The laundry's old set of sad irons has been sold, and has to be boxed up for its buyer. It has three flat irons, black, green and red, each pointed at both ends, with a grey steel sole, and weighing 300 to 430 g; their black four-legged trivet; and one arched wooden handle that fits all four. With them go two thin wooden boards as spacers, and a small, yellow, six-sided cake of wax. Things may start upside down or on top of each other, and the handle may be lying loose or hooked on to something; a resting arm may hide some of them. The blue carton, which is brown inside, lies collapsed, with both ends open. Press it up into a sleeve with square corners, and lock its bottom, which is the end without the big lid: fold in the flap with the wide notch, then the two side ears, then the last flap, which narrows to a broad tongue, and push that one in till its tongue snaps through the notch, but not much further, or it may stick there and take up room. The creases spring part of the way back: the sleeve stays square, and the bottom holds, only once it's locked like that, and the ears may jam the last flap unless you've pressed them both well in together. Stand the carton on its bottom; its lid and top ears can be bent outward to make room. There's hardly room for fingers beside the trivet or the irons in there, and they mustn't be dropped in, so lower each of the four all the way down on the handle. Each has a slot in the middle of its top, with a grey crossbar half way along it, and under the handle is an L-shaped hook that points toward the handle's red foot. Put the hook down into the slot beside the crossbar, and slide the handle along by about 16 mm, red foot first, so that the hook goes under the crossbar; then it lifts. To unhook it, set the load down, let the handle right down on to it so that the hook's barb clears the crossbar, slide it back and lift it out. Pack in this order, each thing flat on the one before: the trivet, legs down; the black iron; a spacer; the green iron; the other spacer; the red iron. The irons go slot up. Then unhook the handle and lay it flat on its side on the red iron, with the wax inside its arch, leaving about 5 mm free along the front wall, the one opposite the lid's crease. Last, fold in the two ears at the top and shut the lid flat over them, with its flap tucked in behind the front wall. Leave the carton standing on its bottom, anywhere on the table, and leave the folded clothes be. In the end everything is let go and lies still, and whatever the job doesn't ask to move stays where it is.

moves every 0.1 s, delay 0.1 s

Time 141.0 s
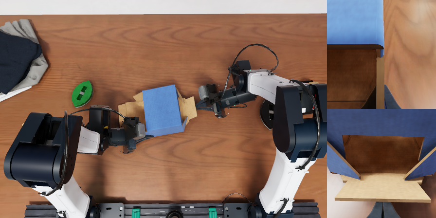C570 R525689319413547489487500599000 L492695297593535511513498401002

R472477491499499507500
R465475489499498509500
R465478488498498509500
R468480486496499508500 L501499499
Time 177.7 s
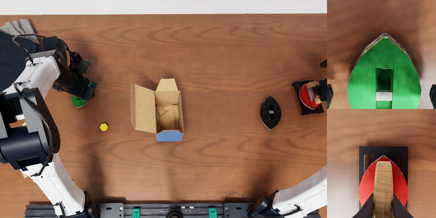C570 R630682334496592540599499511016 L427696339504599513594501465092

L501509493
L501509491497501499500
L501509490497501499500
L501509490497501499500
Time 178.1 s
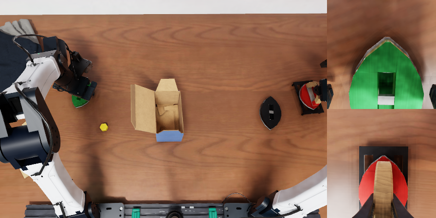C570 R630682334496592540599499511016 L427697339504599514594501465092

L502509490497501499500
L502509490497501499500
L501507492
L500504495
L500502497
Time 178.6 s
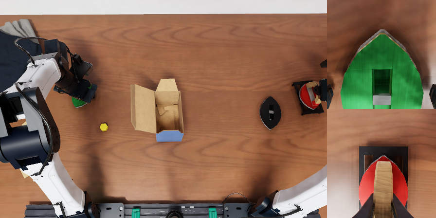C570 R630682334496592540599499511016 L427698337504599512594500465092

hold
hold
hold
hold
L501500500500500500462
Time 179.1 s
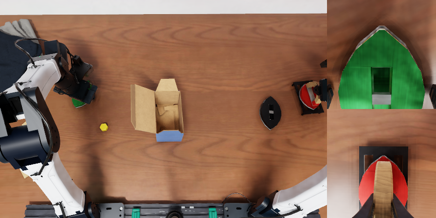C570 R630682334496592540599499511016 L427699337505599511593500465092

L501499501500500500462
L501499501500500500483
L501499501500500500486
L501499501500500500486
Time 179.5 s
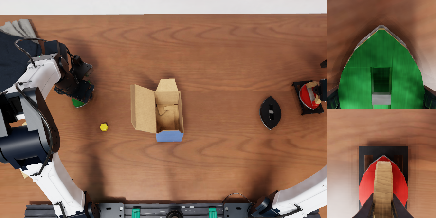C570 R630682334496592540599499511016 L427699337505599511593500465070

L501499501500500500486
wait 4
R499481494500503500490 L505478504
R499462488499506500490 L511456508501499500490
R498463480500511499490 L517447519505498501490
R500465476503515497490 L523444533511497502490
R500470473504517495490 L526444535512497502490
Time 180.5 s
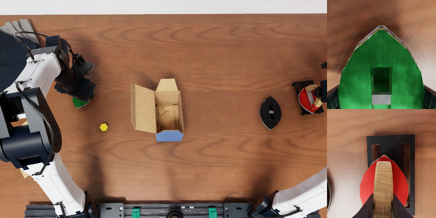C570 R627678330495593535600503506016 L431693336506600505593496464070

R500479476502514497490 L518454525510496502490
R501487475501514498490 L517456526510496502490
R500491473502516498490 L520456525510495502490
R498492468502518497490 L526452530511495502490
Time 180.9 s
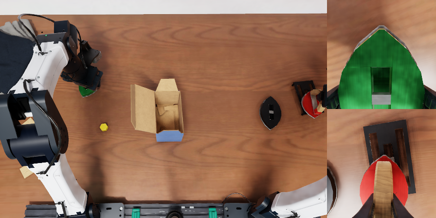C570 R627676323501593536600502492016 L438684342506599508594498465070

R500488476502514497490 L521462525510496501490
R500488477503514497490 L520464523509495500490
R500491474503516497490 L521466522508495500490
R498493468502518497490 L526462526509495500490
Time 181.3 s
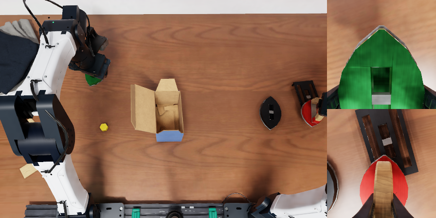C570 R625677316506593535598501479016 L445675348505599514594500467070

R500492476502514497490 L522466523510496500490
R501492478502515496490 L523466521510495500490
R501494476503516496490 L523465521509494500490
R499496470502518497490 L528460525510494499490
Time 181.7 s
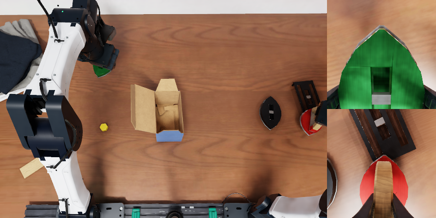C570 R624678309512593534594501466016 L453669353506598518595500469070

R501495476502515497490 L523465521510495499490
R502496478502515496490 L526467516510496499490
R502498478503515496490 L529469512509496498490
R500501473503517496490 L537467513510496498490
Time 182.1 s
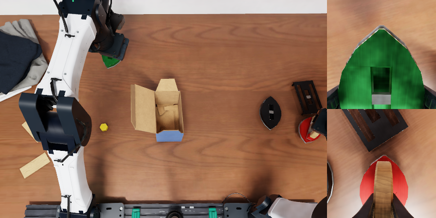C570 R622679302516593533589501454016 L462662358506597523596500471070

R502499478502514496490 L529471511509496498490
R503502484502511497490 L530474507507496498490
R504506489502509496490 L533476503506496498490
R503510488502508497490 L539477502506497498490
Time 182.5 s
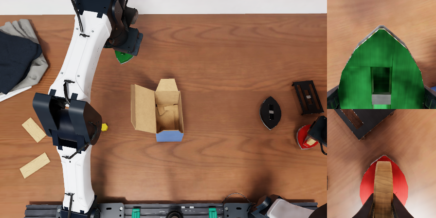C570 R622682297520592532583501444016 L473659359508596525596499472070

R502506488501506497490 L532478502506497498490
R503500491501505497490 L532479500507497497490
R504495495501503496490 L533481498508497496490
R504493496501503496490 L537481496509496496490
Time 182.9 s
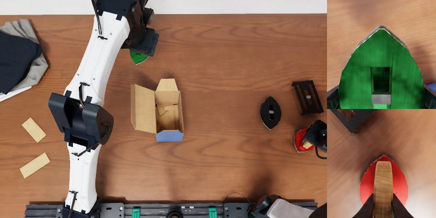C570 R621685295521593532581502441016 L484658358510596526596498472070

R504493495501503496490 L529481493508497497490
R504493495501503496490 L531475490507497496490
R503495496501502497490 L531467491509496495490
R503497497 L536463492510496494490
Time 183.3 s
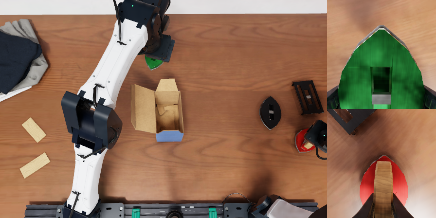C570 R622684295524592532580500440016 L496662355512596525596496472070

R501499498 L529464495510497495490
L531464494510497494490
L533465496511496494490
L539465496511496493490
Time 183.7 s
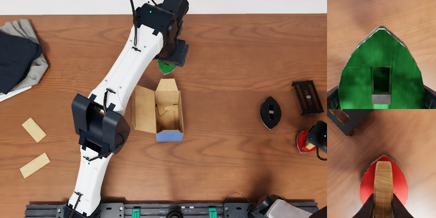C570 R622684294525591532579499439016 L506662351514596525596494472070

L532466497510497494490
L532472495509497494490
L531484491506496495490
L534490488505495495490
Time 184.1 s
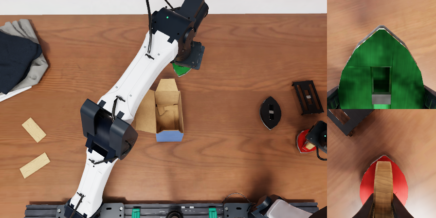C570 R622684294525591532579499439016 L517658348518594529595491471070

L526491489504496496490
L522498484502496498490
L520502482501495499490
L521504478500495499490
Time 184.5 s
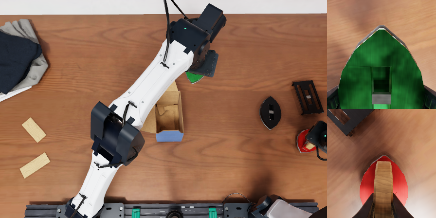C570 R622684294525591532579499439016 L527662342519594528595489472070

L518494483502496498490
L516494482502496498490
L513497481501494499490
L513502475500494501490
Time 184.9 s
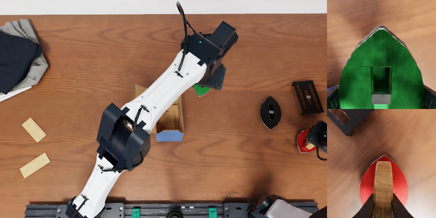C570 R622684294525591532579499439016 L533670335517596523596489474070

L512493482502495499490
L514494481503495499490
L513496481502494499490
L513502476501494501490
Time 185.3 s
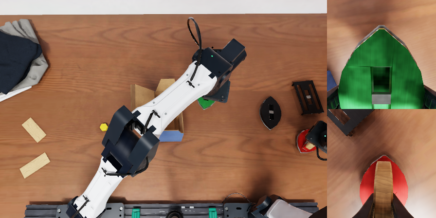C570 R622684294525591532579499439016 L536677326512598517597492477070

L512495483503495500490
L513498483503495500490
L513504482503495500490
L513511477502495502490
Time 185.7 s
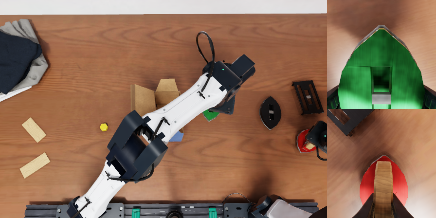C570 R622684294525591532579499439016 L540681318510598514598493480070

L510506482502496502490
L511507484502495501490
L510511487503495501490
L508515487502495502490
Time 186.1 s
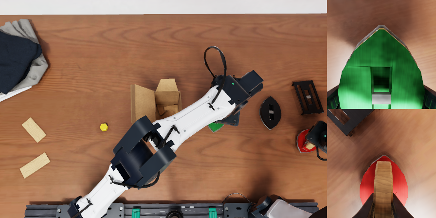C570 R622684294525591532579499439016 L544686311508599513598495482070

L507514486502496503490
L506509489502496502490
L505506496503496501490
L503504500504496501490
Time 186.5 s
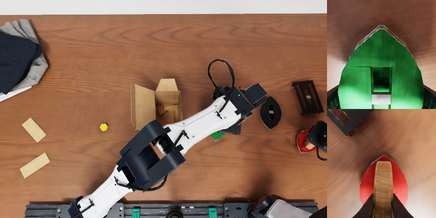C570 R622684294525591532579499439016 L546693305504599510599497484070

L502504502503497502490
L501504502503498502490
L502503502503498502490
L504499502504499501490
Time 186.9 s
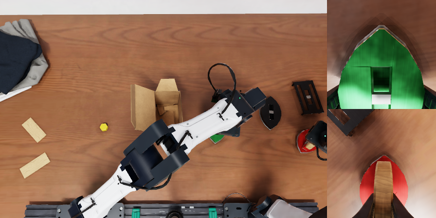C570 R622684294525591532579499439016 L546697304502600509599500485070

L505496503504499500490
L506494503504499500490
L505493503504499500490
L506493504504499499490
